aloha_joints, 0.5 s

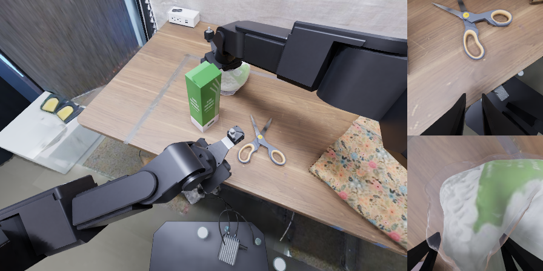R joints -68 5 85 -43 -75 -9 61, 727 -20 59, 22 14 -97, 50 -87 -1, 75. L joints 20 -24 -65 123 23 17 -73, 380 -16 79, 33 -47 -82, -82 -57 -1, 20. Torso joints 20. Base. Camera 215 26 510, 50 0 -87, 0 -100 0
[0.342, -0.420, -1.141, 2.146, 0.406, 0.303, -1.274, 0.20, -1.181, 0.088, 1.480, -0.756, -1.309, -0.160, 1.061, 0.75, 0.020, 0.000, 0.000, 0.000]

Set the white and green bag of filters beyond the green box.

[0.342, -0.420, -1.141, 2.146, 0.406, 0.303, -1.274, 0.21, -1.244, 0.172, 1.463, -0.925, -1.322, -0.244, 1.163, 0.76, 0.020, 0.000, 0.000, 0.000]
